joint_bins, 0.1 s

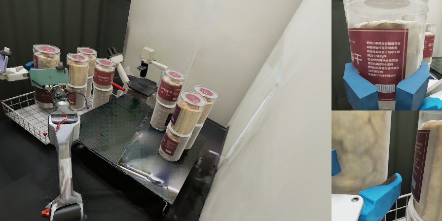R joints 53 125 -98 -20 -28 158, 409 318 251, 44 90 -2, 90 -44 -3, 108. L joints 47 62 -33 69 -63 82, 389 315 305, 97 -23 10, -22 -97 -2, 107. Camera -252 -529 800, 84 21 -51, 39 -87 29

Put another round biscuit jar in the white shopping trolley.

128 130 126 126 128 129 181 129 131 129 126 126 131 181
